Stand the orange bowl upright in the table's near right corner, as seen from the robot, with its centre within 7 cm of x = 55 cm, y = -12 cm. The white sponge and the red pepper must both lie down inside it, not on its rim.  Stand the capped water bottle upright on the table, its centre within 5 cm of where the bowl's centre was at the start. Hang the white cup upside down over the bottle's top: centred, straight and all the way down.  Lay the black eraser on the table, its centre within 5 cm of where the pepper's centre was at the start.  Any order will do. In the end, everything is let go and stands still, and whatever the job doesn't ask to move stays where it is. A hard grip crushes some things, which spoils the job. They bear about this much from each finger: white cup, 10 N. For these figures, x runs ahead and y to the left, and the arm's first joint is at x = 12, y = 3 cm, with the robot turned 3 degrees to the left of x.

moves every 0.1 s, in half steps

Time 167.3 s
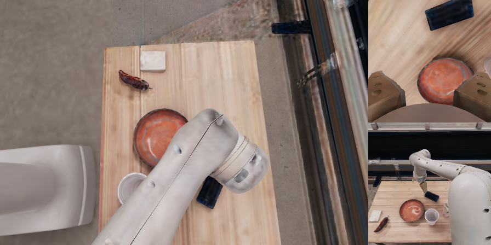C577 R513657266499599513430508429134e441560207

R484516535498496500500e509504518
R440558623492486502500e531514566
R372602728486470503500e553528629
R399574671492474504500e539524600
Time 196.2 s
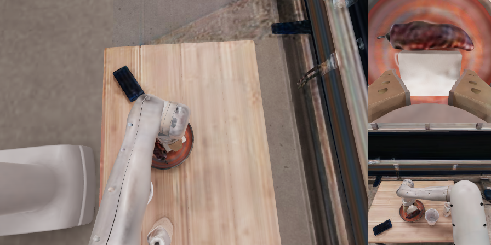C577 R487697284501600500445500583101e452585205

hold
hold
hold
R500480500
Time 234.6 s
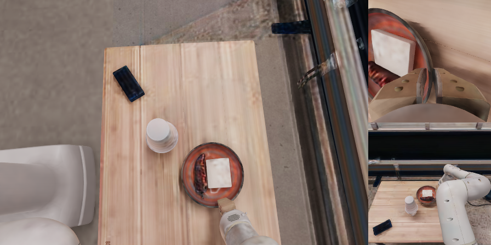C577 R530696229486591540528542414008e456584207

R494462496
R481440487
R469428476
R469434472
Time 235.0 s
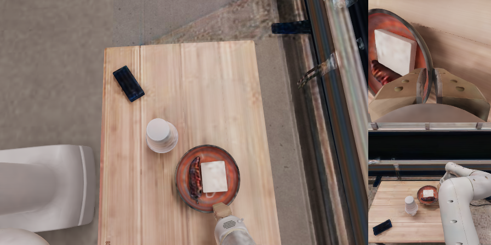C577 R525687225486591539528542414009e452576205

R473444477
R487466487
R500482496
R502492502
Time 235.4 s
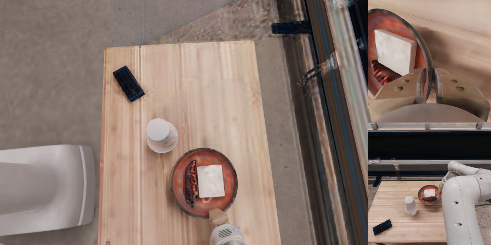C577 R522682223486591539528542414009e448570203

R502492502
R502492502
R502494502
R502494502
R502496500
hold
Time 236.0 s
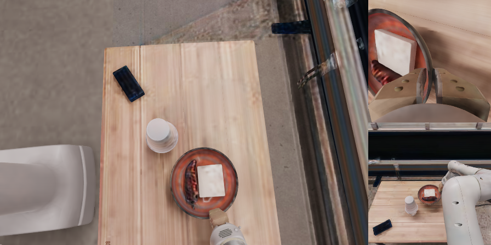C577 R522681223487591540528542414009e448570203

hold
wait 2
R485502489500496500492
R467506476500494500492
R458508468500494500492
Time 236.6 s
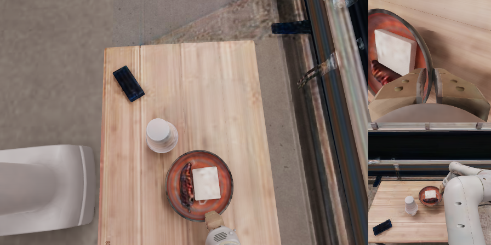C577 R518682220485591539531542415009e446568201

R458506466500494500492
R458506468500494500492
R458508468500494500492
R458508468500494500492
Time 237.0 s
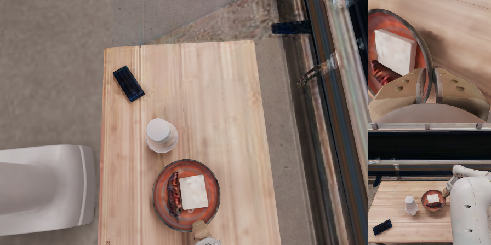C577 R509683214483591539536542417009e442565196

R458508468500494500492
R456508468500494502492
R456508468500494502492
R456508468500494500492
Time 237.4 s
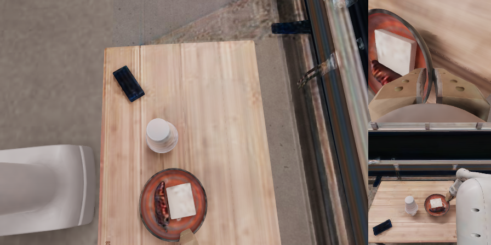C577 R501685208481591538540543419009e438563191

R456508468500494500492
R456508468500494500492
R456508468500494500492
R456508468498494500492
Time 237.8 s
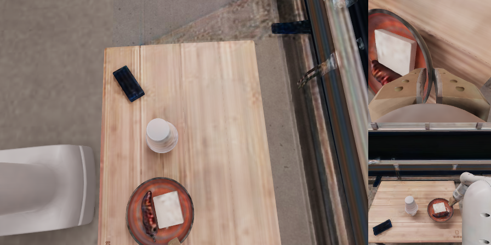C577 R492686201480591537544542421009e433561187

R456510468498494500492
R456508468500494502492
R456508468500494502492
R454512468500494500492
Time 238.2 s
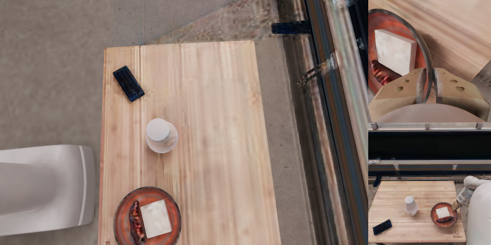C577 R484688195478591536547542423009e429559183

R454514468500494500492
R457520470
R461528472500496502492
R475534485
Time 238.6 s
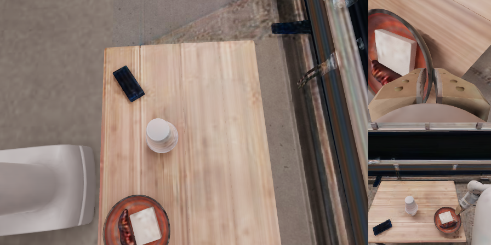C577 R477691189477591535550542424009e426559179

R486540493
R492526500500500502527
R494512500500500500527
R494508500500500500520
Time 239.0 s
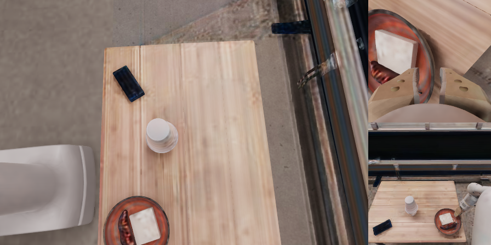C577 R476695189477591536550542424033e427561178

R494506498
R494506498
R494508498
R494506498
R498488494
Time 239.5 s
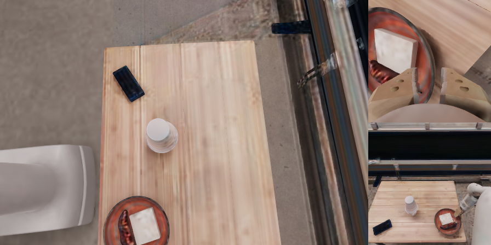C577 R475695189477590536550543424035e427560178

R505468490
R513442485
R513428483
R511434487
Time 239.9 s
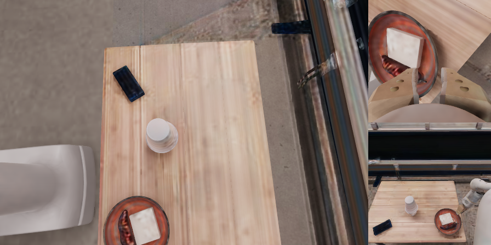C577 R476684187476590536550543425035e424556179

R508444492
R506468496
R504488498
hold
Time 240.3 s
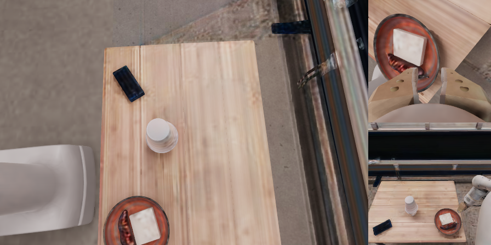C577 R477679186477591535550542424035e421554179

hold
hold
hold
hold
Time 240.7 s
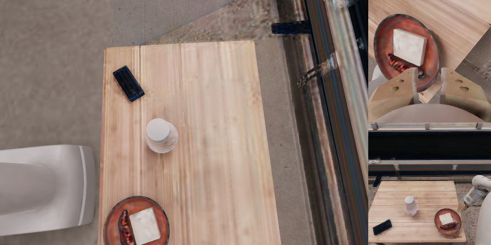C577 R477679186477591535550542424035e421554179

hold
hold
hold
hold
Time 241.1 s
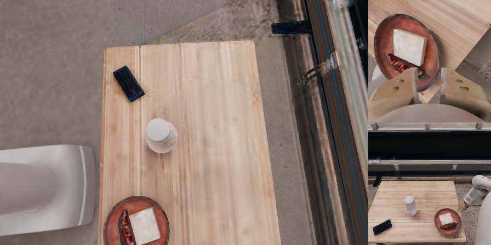C577 R477679186477591535550542424035e421553179

hold
hold
hold
hold
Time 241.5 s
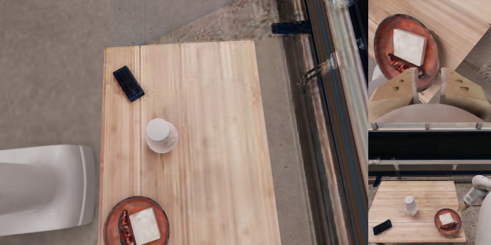C577 R477679186477591535550542424035e421553179

done
